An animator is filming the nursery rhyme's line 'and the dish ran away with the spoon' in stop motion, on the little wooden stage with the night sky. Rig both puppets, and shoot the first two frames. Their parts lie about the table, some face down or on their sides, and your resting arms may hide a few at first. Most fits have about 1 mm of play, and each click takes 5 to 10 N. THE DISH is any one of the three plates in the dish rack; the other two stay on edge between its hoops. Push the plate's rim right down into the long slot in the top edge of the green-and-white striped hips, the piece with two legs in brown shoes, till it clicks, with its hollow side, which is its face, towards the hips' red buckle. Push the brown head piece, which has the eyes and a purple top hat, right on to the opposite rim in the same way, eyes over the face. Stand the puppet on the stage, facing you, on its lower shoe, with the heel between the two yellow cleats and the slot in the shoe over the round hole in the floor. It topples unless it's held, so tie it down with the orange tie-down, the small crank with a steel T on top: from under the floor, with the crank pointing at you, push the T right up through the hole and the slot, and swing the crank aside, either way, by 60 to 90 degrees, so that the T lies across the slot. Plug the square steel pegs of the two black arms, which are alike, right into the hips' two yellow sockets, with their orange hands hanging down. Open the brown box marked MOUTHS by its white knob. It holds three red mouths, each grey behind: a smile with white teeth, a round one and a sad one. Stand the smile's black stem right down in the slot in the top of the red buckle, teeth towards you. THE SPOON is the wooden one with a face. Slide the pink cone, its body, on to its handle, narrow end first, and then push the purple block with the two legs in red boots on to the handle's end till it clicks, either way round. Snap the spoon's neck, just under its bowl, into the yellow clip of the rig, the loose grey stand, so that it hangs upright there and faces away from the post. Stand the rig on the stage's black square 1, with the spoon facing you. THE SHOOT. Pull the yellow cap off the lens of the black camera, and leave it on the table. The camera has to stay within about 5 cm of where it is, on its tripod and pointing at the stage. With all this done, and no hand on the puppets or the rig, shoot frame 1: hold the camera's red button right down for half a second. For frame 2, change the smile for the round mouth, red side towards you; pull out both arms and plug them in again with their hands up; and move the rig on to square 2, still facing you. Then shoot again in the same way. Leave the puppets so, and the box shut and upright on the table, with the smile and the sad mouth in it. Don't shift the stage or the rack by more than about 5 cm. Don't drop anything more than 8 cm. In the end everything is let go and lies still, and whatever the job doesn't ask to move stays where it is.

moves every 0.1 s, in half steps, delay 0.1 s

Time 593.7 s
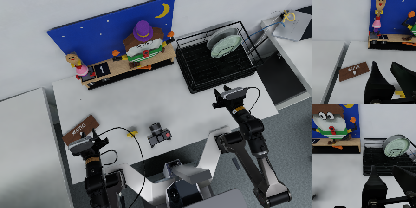C573 R567703330470547583594499535040 L426704279465546582592502539037

hold
hold
hold
hold
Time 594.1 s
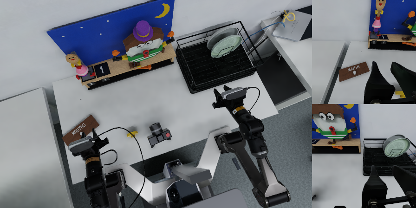C573 R567703330470546583594499535040 L426704279465546582592502539037

hold
hold
hold
hold
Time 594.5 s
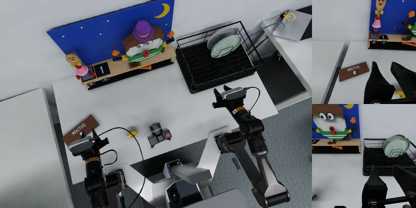C573 R567703330470546583594499535040 L426704279465546582592502539037

hold
hold
hold
hold
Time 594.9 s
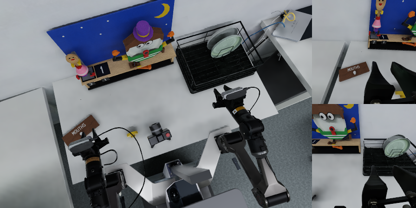C573 R567703330470546583594499535040 L426704279465546582592502539037

hold
hold
hold
hold
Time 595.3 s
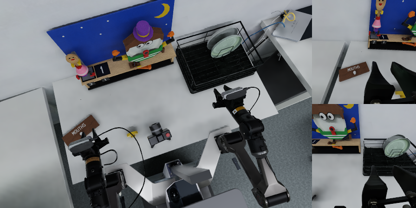C573 R567703330470546583594499535040 L426704279465546582592502539037

done
